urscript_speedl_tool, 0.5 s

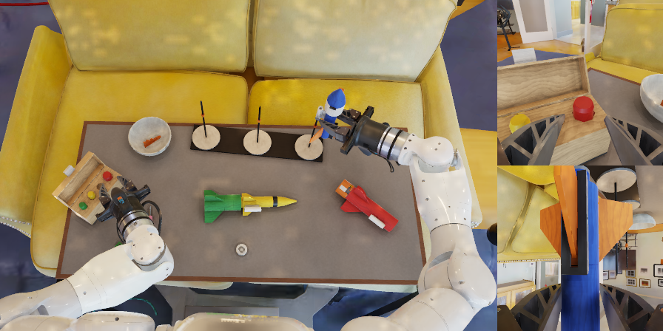R 223 1041 608, -80 25 54, -56 1 -83, 30. L -349 1168 466, -52 35 78, 83 0 56, 38. Camera 1459, 2 91 41, 100 -2 0

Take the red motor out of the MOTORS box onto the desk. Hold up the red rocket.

speedl(in_tool([0.024, 0.000, 0.006, 0.00, 0.00, 0.00]), a=5) # right
rq_move(255) # right
speedl(in_tool([0.000, 0.000, 0.000, 0.00, 0.00, 0.00]), a=5) # left
rq_move(132) # left
